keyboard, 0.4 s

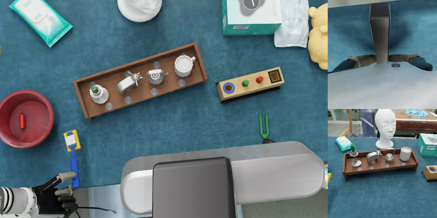R 312 1098 53, -1 84 54, -100 -1 0, 17, tips -6 78 129, -6 121 135, -13 89 82, -31 89 77, -50 95 73. L -226 948 -31, 74 19 64, 15 89 -43, 17, tips -6 73 128, -5 116 135, 6 83 82, 24 84 76, 43 90 74. Camera 1111, 0 99 15, 100 0 0

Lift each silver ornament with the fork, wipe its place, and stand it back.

R> r11 x17 L> x17
